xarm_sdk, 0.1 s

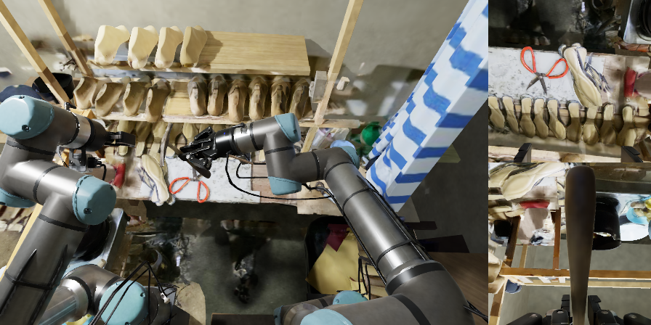R 364 163 408, 0 92 -39, -100 0 0, 21. L 375 348 431, 49 -5 -87, 0 100 -6, 88. Camera -91 -33 1047, 56 4 -83, 4 -100 -1
right.set_servo_cartesian([363.6, 162.8, 408.0, 179.4, 67.1, -90.7])
right.set_gripper_position(201)
left.set_servo_cartesian([374.5, 348.3, 430.8, -176.2, 29.1, -178.0])
left.set_gripper_position(850)

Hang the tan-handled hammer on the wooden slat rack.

right.set_servo_cartesian([363.5, 162.8, 408.1, 179.4, 67.1, -90.7])
right.set_gripper_position(1)
left.set_servo_cartesian([343.7, 262.7, 498.2, -153.9, 24.4, -168.8])
